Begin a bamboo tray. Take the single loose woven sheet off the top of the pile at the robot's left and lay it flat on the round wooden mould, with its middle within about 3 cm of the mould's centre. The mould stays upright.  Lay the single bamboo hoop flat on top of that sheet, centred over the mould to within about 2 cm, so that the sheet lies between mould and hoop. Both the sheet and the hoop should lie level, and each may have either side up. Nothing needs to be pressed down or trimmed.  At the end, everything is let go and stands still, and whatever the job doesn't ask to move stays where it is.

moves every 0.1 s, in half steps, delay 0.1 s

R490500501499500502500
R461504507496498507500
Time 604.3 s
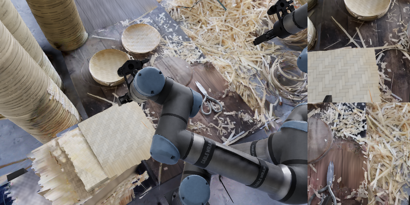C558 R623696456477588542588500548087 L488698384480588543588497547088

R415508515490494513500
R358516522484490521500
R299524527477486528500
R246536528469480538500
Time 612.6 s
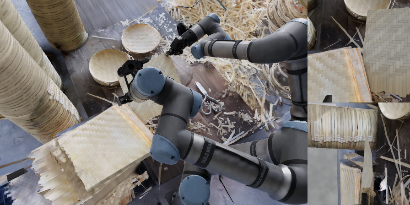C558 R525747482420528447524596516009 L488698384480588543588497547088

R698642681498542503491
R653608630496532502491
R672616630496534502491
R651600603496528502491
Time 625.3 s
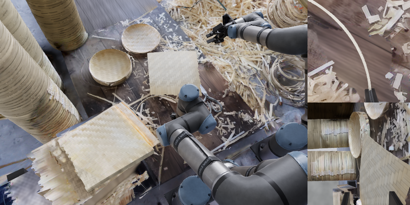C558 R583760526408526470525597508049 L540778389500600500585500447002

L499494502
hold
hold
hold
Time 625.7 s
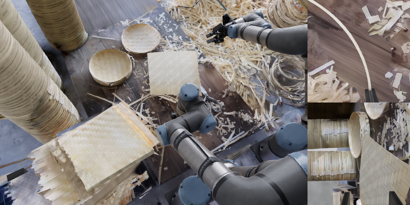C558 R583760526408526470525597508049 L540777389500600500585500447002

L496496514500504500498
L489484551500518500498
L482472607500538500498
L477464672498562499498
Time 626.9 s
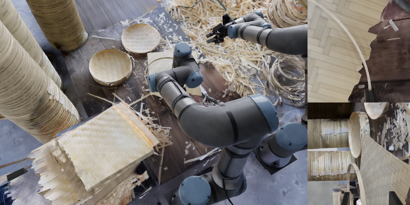C558 R583760526408526470525597508049 L537773443500600500537500407002

L515526574500526500498
L510518538500514500498
L506510517500508500498
L504508509
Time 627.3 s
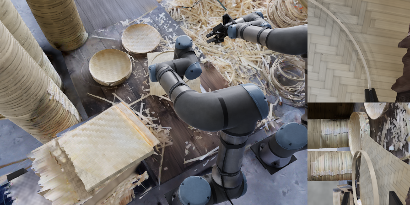C558 R583760526408526470525597508049 L539777455500600500524500403002

L502506504
L502504501
hold
hold
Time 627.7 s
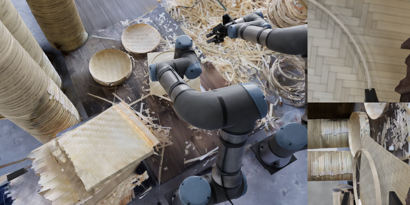C558 R583760526408526470525597508049 L539777455500600500522500402002

L501510498
L501520498
L501528498
L501530498
L499526497
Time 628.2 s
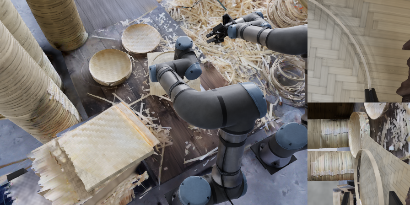C558 R583760526408526470525597508049 L539779456500600500522500402002

L499520497
L499514497498498499528
L498510499498498499528
L498506499498498499528
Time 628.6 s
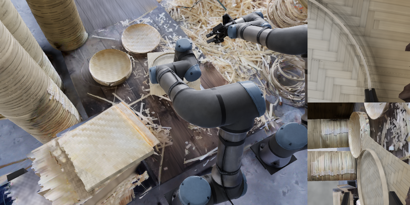C558 R583760526408526470525597508049 L540782456500600500522500402002

L498504499500498500527
L498500499500500500513
L498498499
L498478499
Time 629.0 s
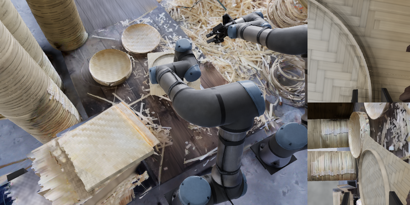C558 R583760526408526470525597508049 L540782456500600500522500402030

L498460499
L498420499500500500518
L500384500500500500518
L500360500500500500530
L500344500500500500530
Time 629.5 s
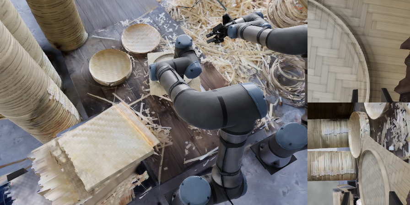C558 R583760526408526470525597508049 L539775455500600499522499402037

L500376500500500500515
L501410498502500501512
L501446498
L501470498
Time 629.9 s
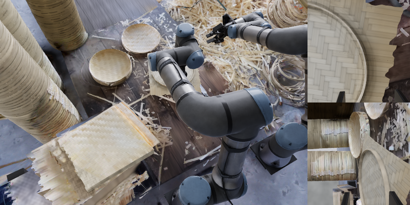C558 R583760526408526470525597508049 L539760455500600499522499402060

L500484500
L500490500
L500494500
hold
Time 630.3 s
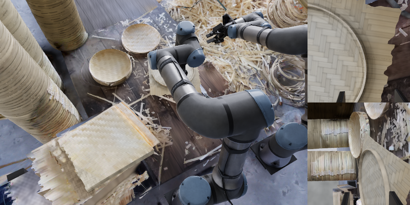C558 R583760526408526470525597508049 L539758455500600500522500402060

hold
hold
hold
hold
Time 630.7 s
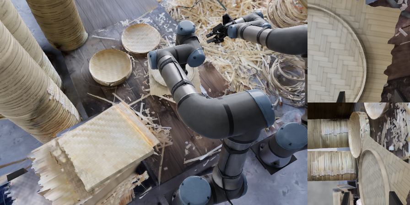C558 R583760526408526470525597508049 L539757455500600500522500402060

hold
hold
hold
hold
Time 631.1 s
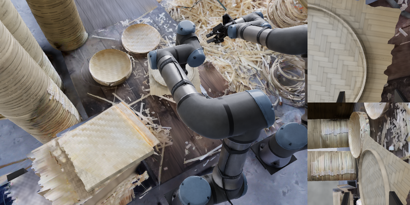C558 R583760526408526470525597508049 L539757455500600500522500402060

hold
hold
hold
hold
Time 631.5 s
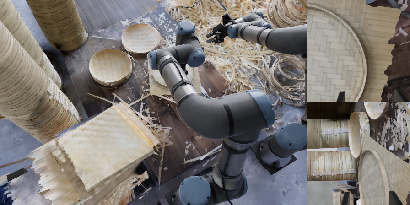C558 R583760526408526470525597508049 L539757455499600500522500402060

hold
hold
hold
hold
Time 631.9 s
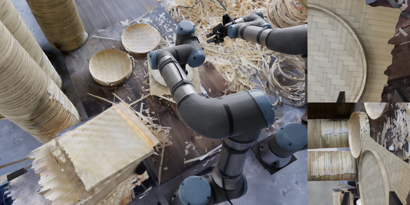C558 R583760526408526470525597508049 L539757455500600500522500402060

done
